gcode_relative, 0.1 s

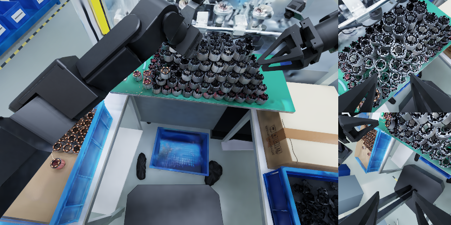R 503 -207 460, 2 73 -68, 33 -65 -68, 51. L 612 -33 430, 47 -48 -74, -73 -68 -3, 52. Base. Camera 218 27 717, 50 0 -87, 0 -100 0

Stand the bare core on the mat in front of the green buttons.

T1 G91 G1 X0.0 Y0.0 Z0.0 A0.0 B0.0 C0.0 S52.7
T2 G91 G1 X-1.9 Y-7.7 Z-2.1 A-0.9 B1.0 C-0.9 S53.3
